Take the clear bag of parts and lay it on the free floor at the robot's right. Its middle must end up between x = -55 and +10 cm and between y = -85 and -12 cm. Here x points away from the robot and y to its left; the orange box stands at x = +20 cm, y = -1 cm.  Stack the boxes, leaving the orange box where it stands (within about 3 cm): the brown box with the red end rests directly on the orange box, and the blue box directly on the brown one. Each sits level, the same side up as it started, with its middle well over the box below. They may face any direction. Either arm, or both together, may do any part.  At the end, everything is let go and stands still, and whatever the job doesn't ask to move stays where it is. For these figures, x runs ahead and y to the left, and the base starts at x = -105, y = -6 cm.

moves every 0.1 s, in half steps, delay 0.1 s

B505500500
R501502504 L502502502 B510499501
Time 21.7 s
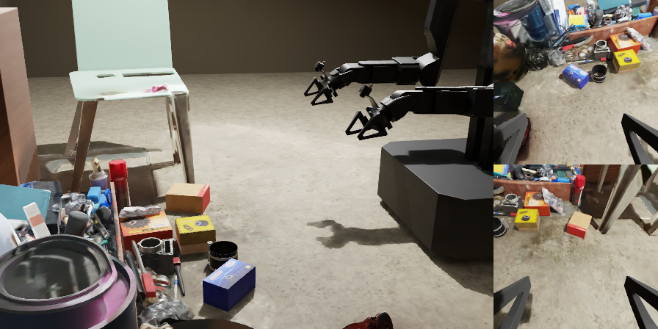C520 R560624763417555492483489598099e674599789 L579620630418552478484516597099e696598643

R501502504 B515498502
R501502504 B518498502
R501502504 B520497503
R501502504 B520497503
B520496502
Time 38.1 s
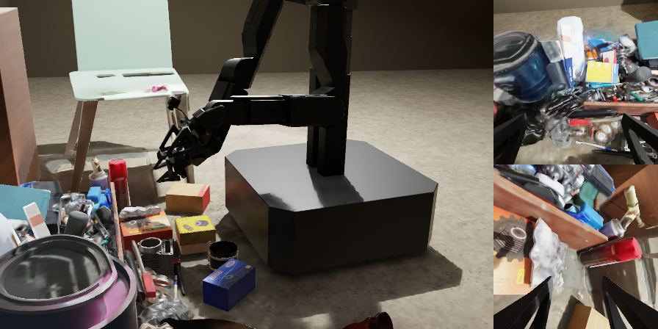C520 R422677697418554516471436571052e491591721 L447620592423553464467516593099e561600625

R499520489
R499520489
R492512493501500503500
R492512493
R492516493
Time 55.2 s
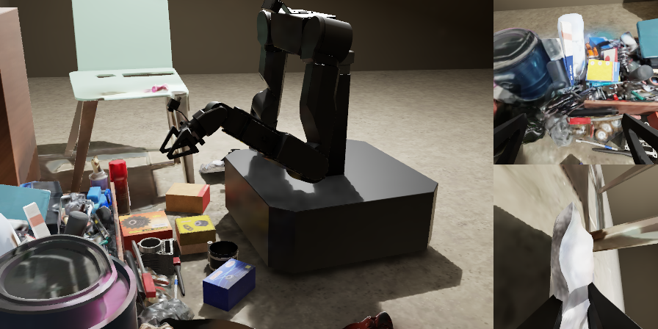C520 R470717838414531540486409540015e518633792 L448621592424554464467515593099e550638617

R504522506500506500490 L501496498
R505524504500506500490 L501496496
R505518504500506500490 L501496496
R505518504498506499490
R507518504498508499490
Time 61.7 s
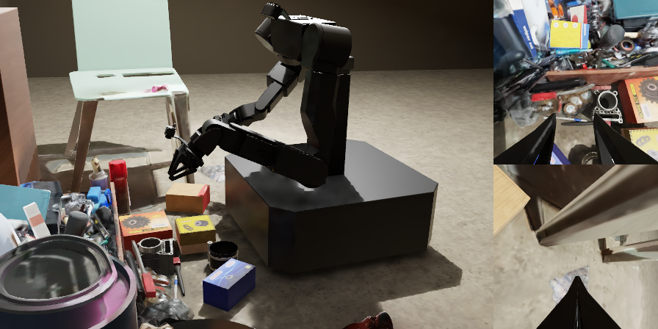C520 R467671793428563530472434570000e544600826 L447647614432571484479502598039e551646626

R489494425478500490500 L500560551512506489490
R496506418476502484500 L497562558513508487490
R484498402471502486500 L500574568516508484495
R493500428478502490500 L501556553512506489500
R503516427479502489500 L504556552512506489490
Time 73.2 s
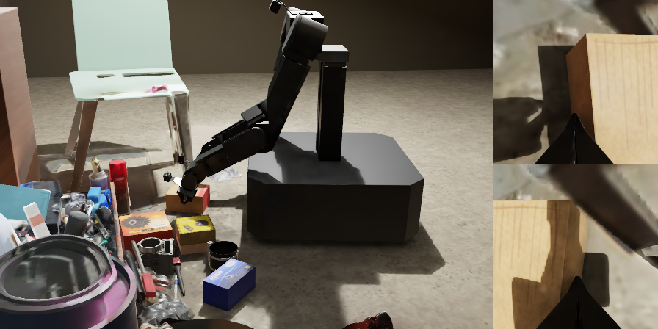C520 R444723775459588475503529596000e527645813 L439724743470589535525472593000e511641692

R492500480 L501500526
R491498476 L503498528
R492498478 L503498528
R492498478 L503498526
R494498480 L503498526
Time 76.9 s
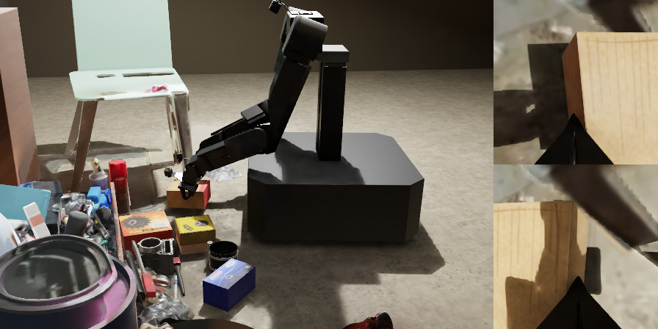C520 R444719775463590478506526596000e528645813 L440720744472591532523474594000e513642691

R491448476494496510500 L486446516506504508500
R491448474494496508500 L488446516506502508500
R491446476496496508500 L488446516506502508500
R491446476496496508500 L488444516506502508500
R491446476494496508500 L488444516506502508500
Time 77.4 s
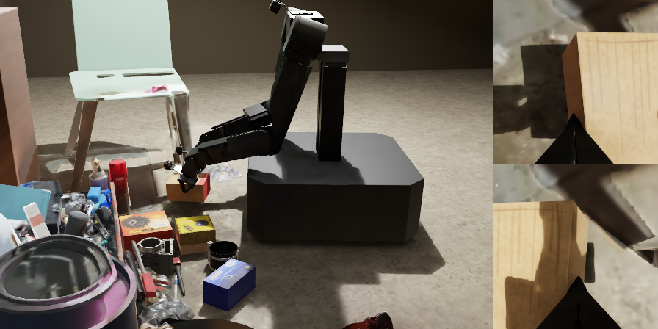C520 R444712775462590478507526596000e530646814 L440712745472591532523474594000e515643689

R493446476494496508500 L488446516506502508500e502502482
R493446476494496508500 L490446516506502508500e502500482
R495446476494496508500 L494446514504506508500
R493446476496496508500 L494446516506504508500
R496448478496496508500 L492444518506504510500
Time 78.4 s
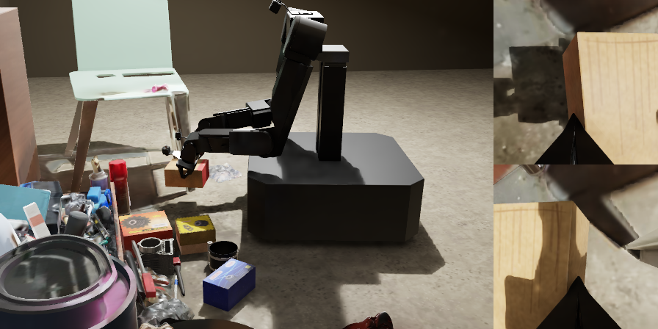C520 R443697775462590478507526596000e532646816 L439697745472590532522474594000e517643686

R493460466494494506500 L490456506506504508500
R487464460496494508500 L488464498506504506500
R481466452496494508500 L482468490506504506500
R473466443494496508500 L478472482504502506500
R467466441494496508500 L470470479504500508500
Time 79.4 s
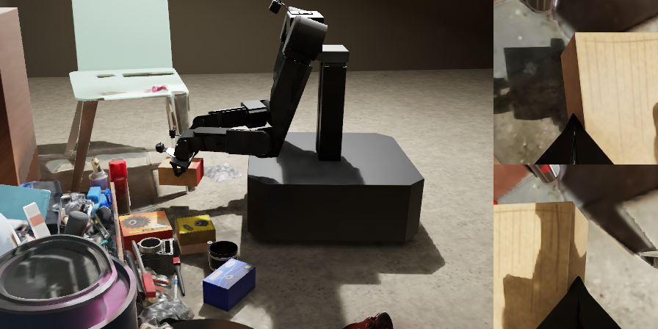C520 R438693767461590478507527596000e526645810 L434693736471590533524474593000e514641680

R473474443494494506500 L474478481504500504500
R471474443494496506500 L472478481504500504500
R471474443494496506500 L472478481504502506500
R471474441496494506500 L472478479504502506500
R471472443496494506500e462490479 L472478481504500504500
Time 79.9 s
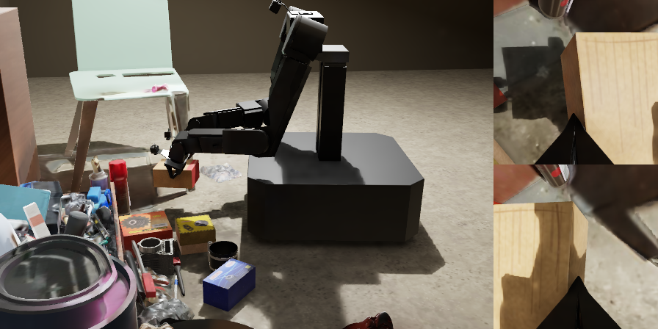C520 R434692761462590478507527596000e521644805 L431693730471590533524473593000e512639676

R471472443494496506500e462488481 L470478481504500504500
R471472443494494506500 L470478483504502506500
R479472452494496506500 L478478490504502506500
R481474450494496506500 L480480490
R481474452494496506500 L480480490
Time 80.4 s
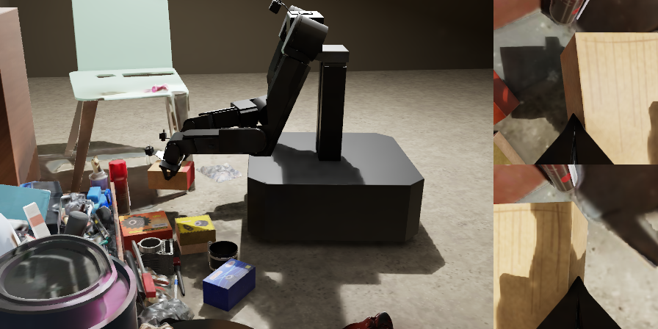C520 R430692756462590479507526596000e515642803 L427692725471590533524473593000e510637674

R477472451494496506500e470488487 L478478490504500504500
R479468456494496506500e472490495 L480476494504500506500
R479468460494492506500 L480476498504502506500
R481472462494494506500 L482478502506502506500
R481472460494496506500 L480478500506502506500
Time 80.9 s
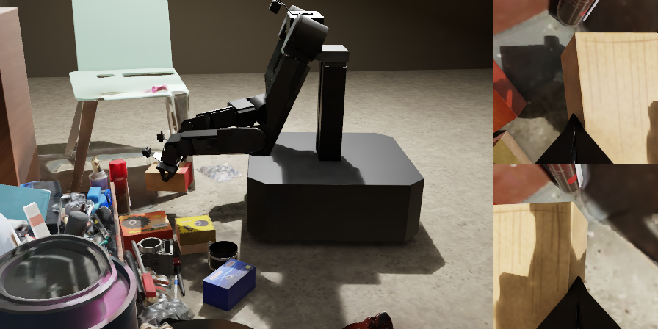C520 R428692752462590479507526596000e512640801 L425692721471590533524474594000e509636672

R481470458494496506500 L480476496504502504500
R481470456492496508500 L480476494
R483470460492494508500e482492494 L482476498504500506500
R487470464492494506500e482494496 L486478502504500506500
R487470470496494506500 L490480508504502506500
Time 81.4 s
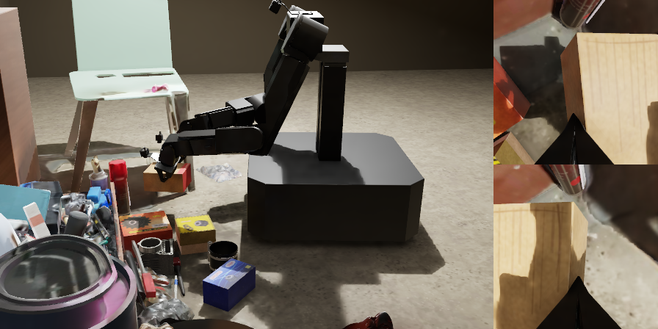C520 R427692750462590478507526596000e510640800 L424692720471590533524473593000e508636671

R487470472494496506500 L490480512504502506500
R487470472494496506500 L490480512504502506500
R487470472494496506500 L490480512504502506500
R487470472494496506500 L490480512504502506500
R485470472494496508500 L490480512504502506500
R487472472494496508500 L490480510504502506500
R487472472494496506500 L490480512504502504500
R487472472494496506500 L490480512504502504500
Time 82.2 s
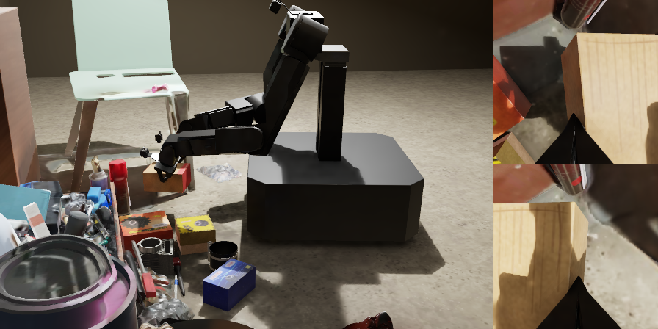C520 R427692750462590478507526596000e509639801 L424692719471590533524474594000e508636671

R487472472494496506500 L490480512504502506500
R487472472494496506500 L490480510504502506500
R500500500500500500500 L500500500500500500500 B500500500
hold
R498498498
R496490494 L498494504
R494488494 L496492504
R494488494 L496492504
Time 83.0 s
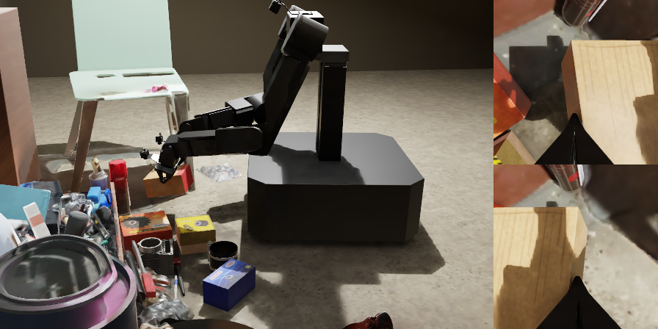C520 R428693751463591479507525597000e509639801 L424693719472590532523474594000e508636671

R494488494 L496492504
R494488494 L496492504
R494488494 L496492504
R496490496 L498496502
R496494496
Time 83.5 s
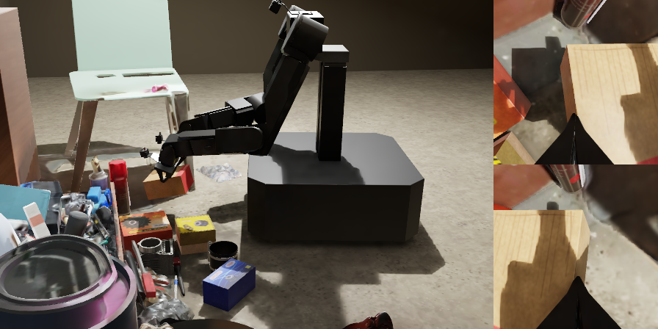C520 R428693750462590479507525596000e509639801 L424692719471590533523474594000e508636671

R498496496
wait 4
R498498492498498502500 L500502506502502502500
R498498484496498504500 L500504512504502504500
R500496478494496506500 L502504518504504504500
R503496470492496506500 L506508522504504502500
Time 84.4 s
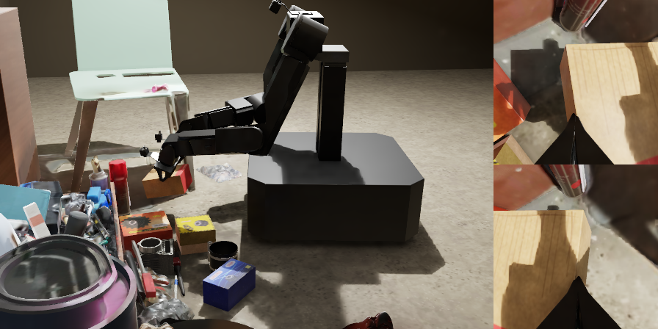C520 R426692750460589479506526596000e509639801 L423691720469589533524473593000e508636671

R505492470492496504500 L506504520
R507490468492496500500e496500500 L508502518
R505482466492496500500e490496500 L506494516
R497472466496494502500 L502486514
R489460464496494504500 L496476512
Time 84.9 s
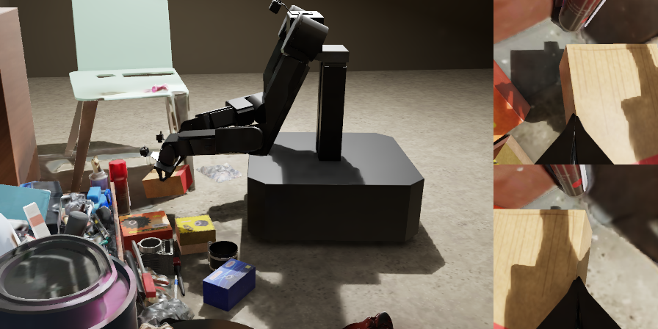C520 R427692750460589477506527596000e509639803 L423691720470589534525473593000e508635671

R485456464494494504500 L492472512
R485458464494494506500 L492474512
R485462466496496506500 L490476514504500504500
R489468468496496506500 L494482516
R491474468496494506500e486494494 L496488516
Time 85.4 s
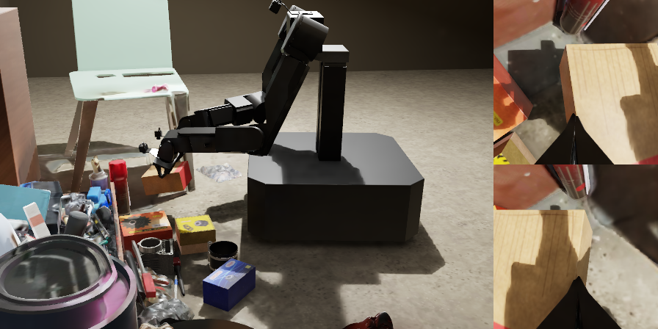C520 R426688750460589477506527596000e508638803 L422687719470589533524473593000e508635670

R493478468496494504500e488496494 L498492516
R493480468494494504500 L498494516
R493480468494496504500 L498494516
R493482470494496504500 L498494516
R495482470494496504500 L498494518
R495482470494496504500 L498494518
R495482470494496502500 L498494516
R495482470494496502500 L498494518
R495482470494496504500 L498494518
R495482470494496504500 L498494518
R495482470494496502500 L498494518
R495482470494496502500 L498494518
R495482470494496504500 L498494518 B502504506
R495482470494496504500 L498494518 B504507511
R495482470494496502500 L498494518 B506511516
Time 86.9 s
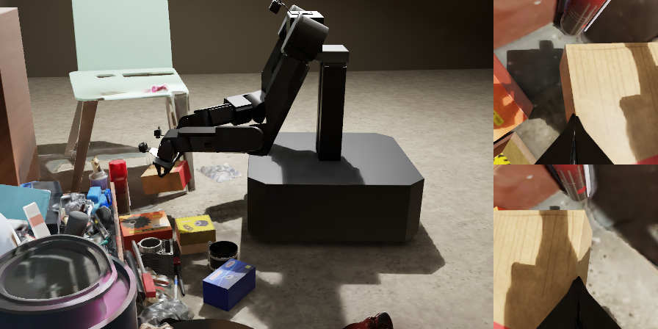C520 R426687749460589477505527596000e506638803 L422687719469589533524473593000e508635669

R495482470494496502500 L498494518 B507514518
R496482470494496504500 L498494518 B508516520
R496482470494496504500 L498494518 B508516520
R496482470494496502500 L498494518 B508516520
R496482470494496502500 L498494518 B508516520
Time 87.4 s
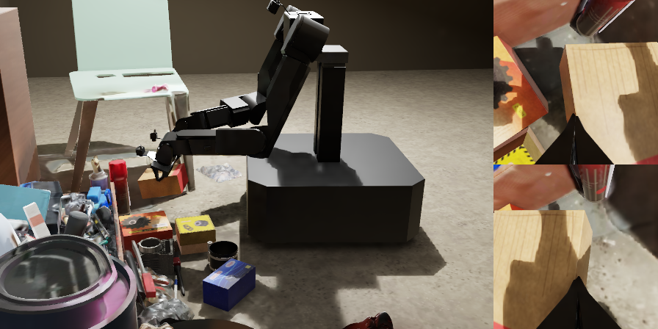C520 R423687739461589475500527596000e502638797 L421687708468589532520473594000e509635663

R497482470494496504500 L498494518 B508515520
R497482470494496504500 L497494518 B508515520
R497482470494496502500 L497494518 B508515520
R498482470494496502500 L497494518 B508515520
R498482470494496504500 L497494518 B508516520
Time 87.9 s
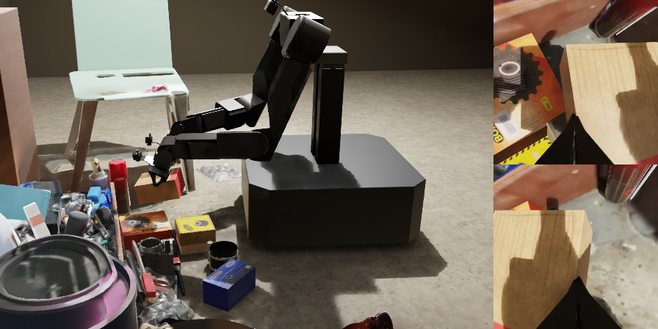C520 R422687727462589473496527596000e497638788 L421687696466589530515473595000e510635655

R498482470494496504500 L497494518 B508516520
R499482470494496501500 L496494518 B508516520
R499482470494496501500 L496494518 B508515519
R499482470494496503500 L496494518 B508515519
R499482470494496503500 L496494518 B508515519
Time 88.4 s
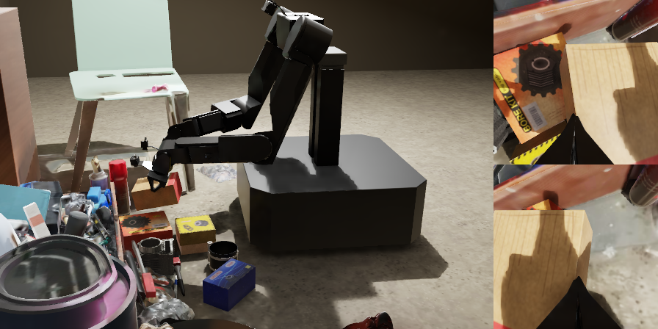C520 R420687714463589471491527596000e493638780 L421687684465589529511473596000e512635647

R500482470494498501500 L496494518 B506511514
R500482470494498501500 L496494518 B504508509
R501482468494496501500 L495494518 B502504504
R501482468493496503500 L495494518
R501482468493496503500 L495494518
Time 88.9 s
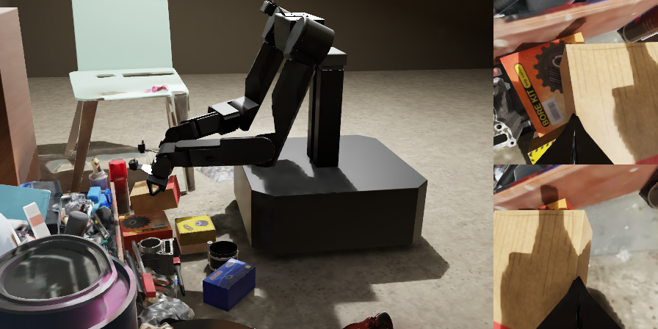C520 R420687707464589470488527596000e490638774 L422687676464589528508473596000e514635642

R501482468494496501500 L495494517
R503482468494496501500 L495494517
R501482470494496501500 L495494517
R501482468493496503500 L496494516
R499482464493498503500 L494494513
R498484459494498501500 L491496507
R497484453494496501500 L490496502
R495486443494496501500 L487498492
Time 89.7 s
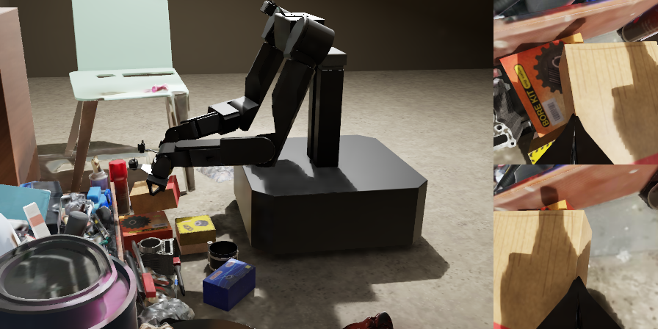C520 R419687706464588471488527596000e490637774 L421687676464589528509473596000e514635642

R495488439494496501500 L488502488
R497490437494496499500e475484464 L490508486
R499490439494496499500e475484466 L490508488
R495488441498492502500 L489508490
R497488439494494501500 L487506490
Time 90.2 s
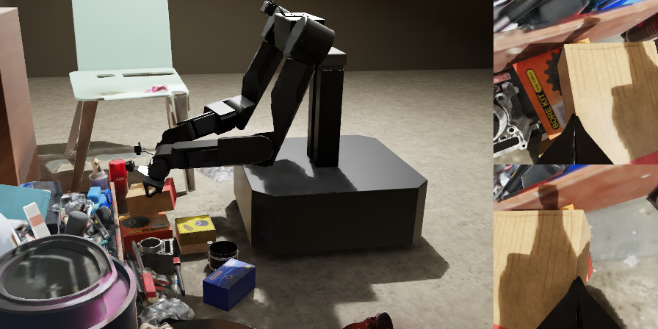C520 R417688702463588471488527596000e486635770 L419686671463589528509473596000e513633640

R500488435494496499500 L490508486
R500488435494496499500 L490508486
R499488437494496499500 L490510486
R499490439494494499500e479482466 L489510490
R500496445492494501500e480482471 L493516495
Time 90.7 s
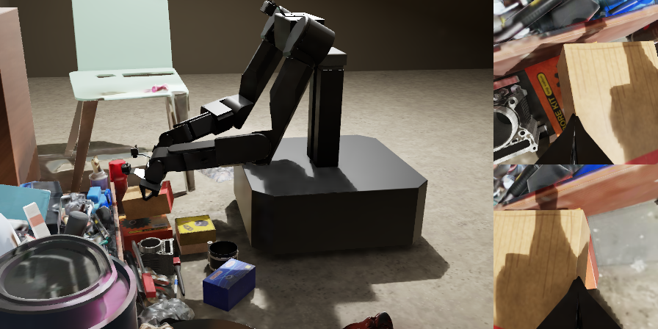C520 R415689697464588471489527596000e483633765 L417687666463589528509473596000e511631638

R501498452496494501500 L494520501
R505504456496496499500 L497526508
R506508458494496499500 L498532510
R508512463494496499500 L498532514
R505514466 L497532518
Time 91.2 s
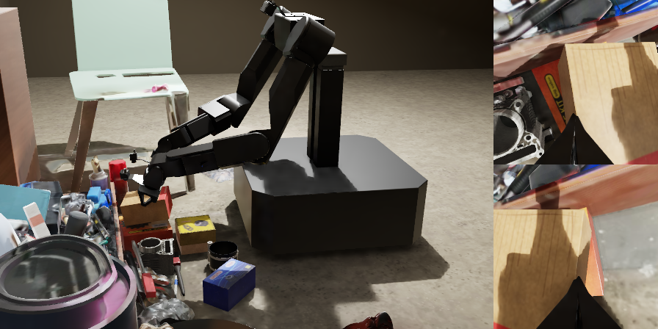C520 R414693694463588470487527595000e481630762 L416692663462588528509473596000e509630637

R505506470 L499522522
R504504472e486488484 L496520524
R502502472e486488486 L494518523
R500506476 L496522528
R503510478 L499526530
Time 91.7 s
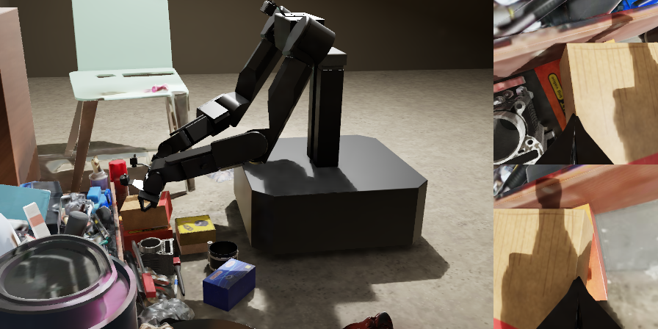C520 R414696693464588469487528595000e480629761 L416695662462588528508473596000e508630638

R504512476 L499526530
R506508477 L499522530
R504502476 L497516530
R504502476 L497516530
R504500476 L497516530
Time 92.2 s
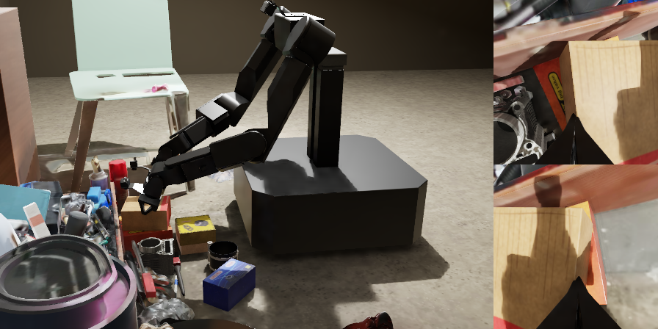C520 R414699692464588469486528595000e479628760 L416698662463588528508473596000e507629638

R506500477e492492487 L499514530
R506498477e492494489 L499512530
R506498477 L499512530
R505496479 L499512530
R505498479 L499512530
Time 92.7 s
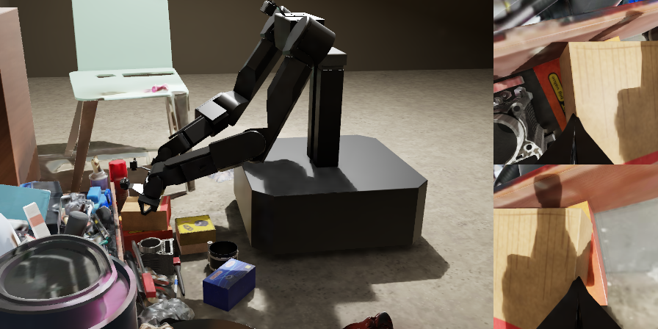C520 R414699692464588469487528595000e478627760 L416698662463589528508473596000e507629638

R505498479 L499512530
R505496479 L499512530
R505498479 L499512530
R505496479 L499512530
R506496477 L499512530
R505496479 L499512530
R505496479 L499512530
R503496478 L500510528
R503496480 L500508526
R502494484 L499504520
R500490488 L498502516
R498490498 L495500505
R497488508 L495498495
R500480516 L497496479
R507478523 L502494462
R514464524e504512551 L506476450
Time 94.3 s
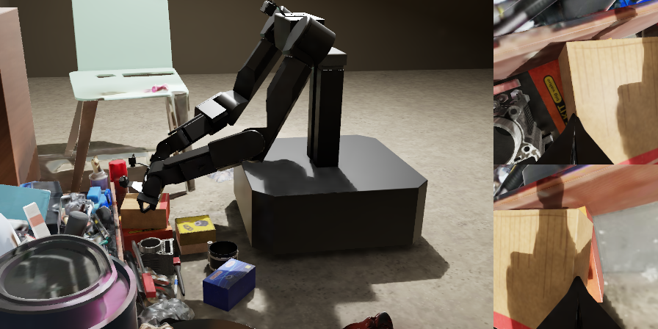C520 R413695695464588468486529595000e477628764 L416697663463588531511471595000e507629638

R520454527e504510555 L509458443
R525454548504500501500 L517444440496492501514
R522464578508504501500 L533446428494488497510
R535486590510502502500 L554472423495482493523
R543500588510498503500 L559486420495478491514
